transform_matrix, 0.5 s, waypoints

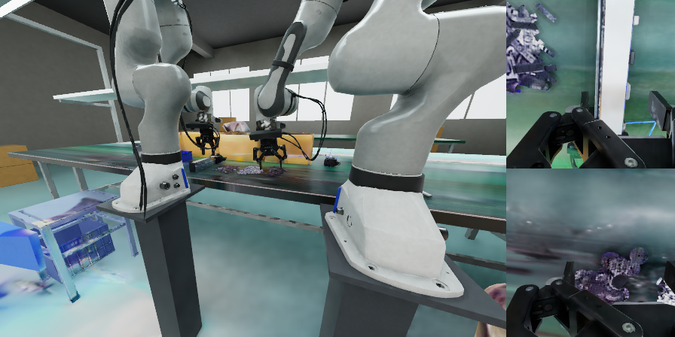R 282 -6 35, 1 -12 -99, -7 99 -12, 88. L 354 381 70, -1 0 -100, -2 100 0, 61. Camera -377 -154 225, 91 32 -27, 34 -94 0
right matrix: -0.998 -0.070 0.009 0.282 -0.070 0.990 -0.121 -0.006 -0.001 -0.121 -0.993 0.035; gripper: 0.088
left matrix: -1.000 -0.025 -0.005 0.354 -0.025 1.000 0.003 0.381 0.005 0.003 -1.000 0.070; gripper: 0.061

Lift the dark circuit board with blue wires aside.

right matrix: -0.998 -0.070 0.007 0.283 -0.070 0.990 -0.119 -0.005 0.001 -0.119 -0.993 0.021
left matrix: -1.000 -0.025 -0.005 0.356 -0.025 1.000 0.003 0.380 0.005 0.003 -1.000 0.056; gripper: 0.062
